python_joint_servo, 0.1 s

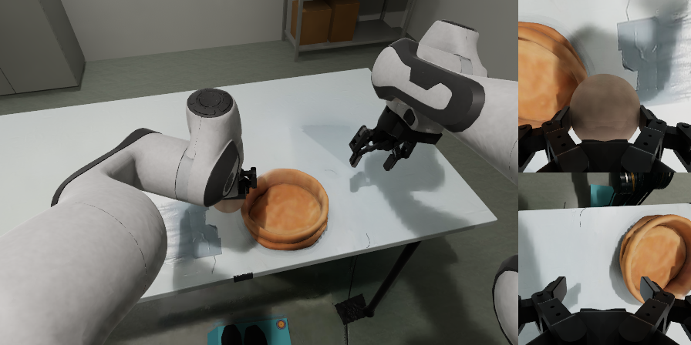R joints -4 29 -11 -81 20 102 121, 672 -335 181, -4 27 -96, 10 96 26, 85. L joints -4 30 -19 -92 16 134 117, 704 4 139, 25 -5 -97, 18 98 -1, 73. Camera 198 46 756, 66 -15 -74, -23 -97 0
right.servo_j([-0.068, 0.505, -0.192, -1.412, 0.353, 1.785, 2.110])
right.gripper.move(0.085)
left.servo_j([-0.070, 0.524, -0.329, -1.602, 0.275, 2.344, 2.034])
left.gripper.move(0.073)

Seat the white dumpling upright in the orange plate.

left.servo_j([-0.126, 0.561, -0.324, -1.535, 0.300, 2.306, 1.978])
left.gripper.move(0.033)
